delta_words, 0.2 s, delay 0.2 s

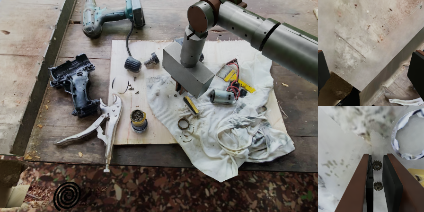R 80 574 314, -1 100 0, 67 1 -74, 9. L -472 435 216, -1 96 28, 74 -18 64, 72. Camera 599, 1 91 40, 100 -2 0

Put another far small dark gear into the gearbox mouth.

R left 1 up 45 tipaway 0 close 5 L right 0 tipaway 0
